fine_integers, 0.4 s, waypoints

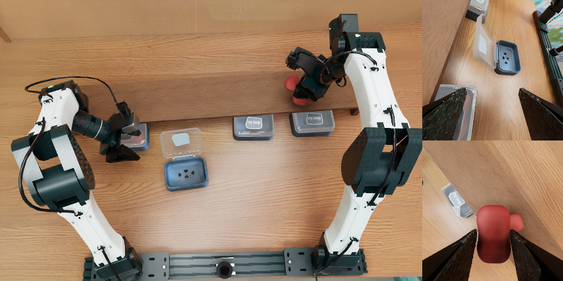R 453 -225 150, 17 29 -94, 82 -57 -3, 50. L 319 240 94, -16 -72 -67, -94 -9 32, 81. Camera 20 36 903, 35 -1 -94, -3 -100 -1
45259,-22507,14986,-25969,-13452,-4366,4990,31912,24050,9362,18438,-14671,4589,8084

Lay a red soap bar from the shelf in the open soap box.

37518,-9102,15207,-23457,-16865,-4057,4540,31912,24050,9362,18436,-14689,4593,8032
